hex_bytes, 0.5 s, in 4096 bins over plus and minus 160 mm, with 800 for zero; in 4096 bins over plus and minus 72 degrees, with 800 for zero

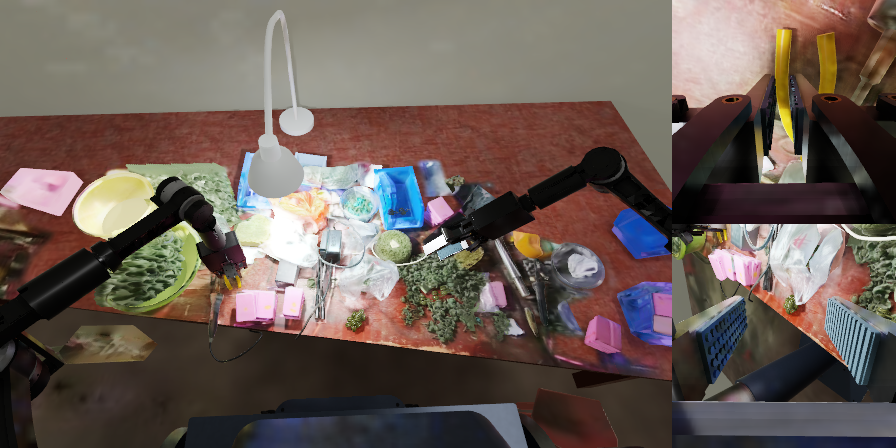R 229 721 366, -69 71 -14, 69 71 15, 54. L -285 927 400, -5 100 6, -91 -2 -41, 10. Camera 946, 0 85 52, 100 0 0

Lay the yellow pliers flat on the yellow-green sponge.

80080080080080080056081B7E07608007FF804FFF
